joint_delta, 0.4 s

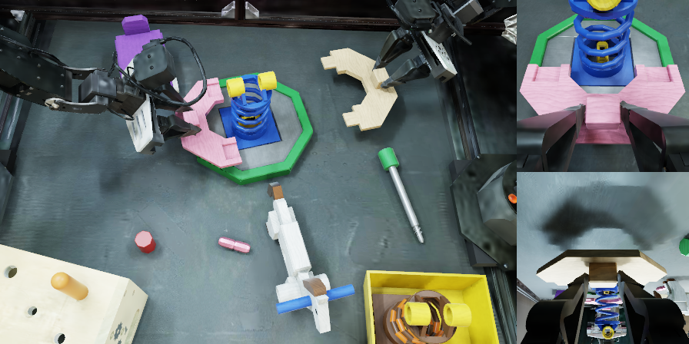R joints -76 4 41 50 58 -123, 243 -261 72, -18 62 -77, -96 -27 2, 30. L joints 22 3 52 18 -17 -14, 137 76 70, 21 -76 -62, -96 -27 1, 30. Camera -261 -11 699, 44 -4 -90, 1 -100 5

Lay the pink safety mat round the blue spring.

R500500500500500500470 L494528454501505499470
